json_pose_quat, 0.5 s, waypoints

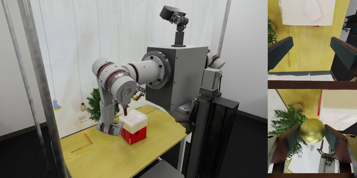R 431 -91 280, 6 75 -66, -99 -2 -10, 51. L 316 125 258, -10 -7 -99, -99 -7 11, 78. Camera -420 636 771, 72 -61 -34, -65 -76 0
{"right": {"position": [0.431, -0.091, 0.280], "rotation": [0.320, -0.665, 0.624, 0.258], "gripper": 0.051}, "left": {"position": [0.316, 0.125, 0.258], "rotation": [0.060, 0.731, -0.679, -0.014], "gripper": 0.078}}

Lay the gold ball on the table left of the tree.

{"right": {"position": [0.399, -0.086, 0.300], "rotation": [0.379, -0.680, 0.565, 0.273], "gripper": 0.030}}
